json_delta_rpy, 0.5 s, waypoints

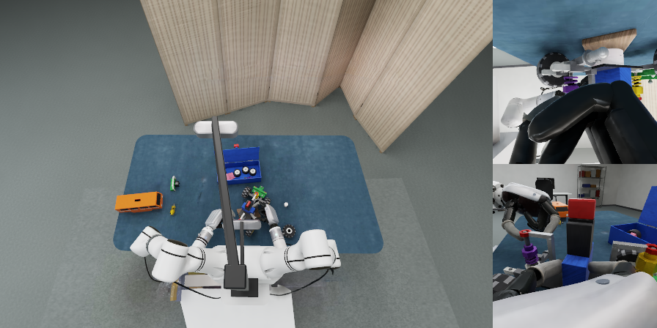R 275 -39 84, 29 95 -15, 96 -29 1, 31, tips -1 93 126, -16 120 152, -14 79 81, -30 80 71, -46 83 61. L 224 61 92, -1 -93 -38, 100 -3 5, 32, tips 0 89 125, 20 120 148, 18 80 81, 34 81 71, 54 79 71. Camera -100 -13 1288, 48 0 -88, -2 -100 -1

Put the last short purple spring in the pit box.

{"right": {"position": {"x": -1.1, "y": 0.1, "z": -2.9}, "rotation": {"roll": -0.3, "pitch": 0.3, "yaw": 0.1}, "grip": 0.00, "thumb": {"thumb_x": -0.1, "thumb_y": -0.3, "thumb_z": 0.5}, "index": {"index_x": 0.0, "index_y": -0.5, "index_z": -0.1}, "little": {"little_x": -0.1, "little_y": 0.0, "little_z": 0.1}}, "left": {"position": {"x": -8.6, "y": -2.8, "z": -7.6}, "rotation": {"roll": -4.3, "pitch": 3.2, "yaw": 4.0}, "grip": 0.40, "thumb": {"thumb_x": -0.1, "thumb_y": 0.2, "thumb_z": -0.2}, "index": {"index_x": 0.0, "index_y": -0.4, "index_z": -0.1}, "ring": {"ring_x": 0.0, "ring_y": 0.0, "ring_z": -0.1}, "little": {"little_x": -0.1, "little_y": 0.0, "little_z": -0.1}}}
